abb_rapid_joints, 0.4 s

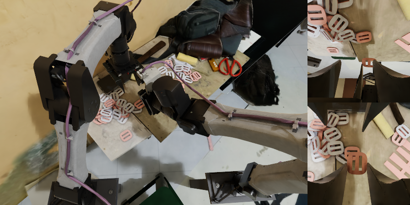R joints 50 93 50 10 10 5, 303 47 91, 67 51 -54, 62 -78 3, 37. L joints -18 131 125 -92 4 -49, 355 113 110, -15 -2 -99, 51 -86 -6, 61. Camera 25 56 619, 44 -5 -89, -5 -100 3
T_ROB_R: MoveAbsJ [49.9,93.3,50.2,9.8,10.3,4.9], vmax, fine, tool0;
T_ROB_R: g_MoveTo 36.5;
T_ROB_L: MoveAbsJ [-18.0,131.0,124.9,-91.9,4.1,-48.7], vmax, fine, tool0;
T_ROB_L: g_MoveTo 60.8;

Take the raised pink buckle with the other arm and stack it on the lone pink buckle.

T_ROB_R: MoveAbsJ [50.6,94.7,47.7,15.7,16.5,8.4], vmax, fine, tool0;
T_ROB_R: g_MoveTo 0.0;
T_ROB_L: MoveAbsJ [-24.7,129.7,119.5,-86.5,6.3,-54.9], vmax, fine, tool0;
T_ROB_L: g_MoveTo 60.9;
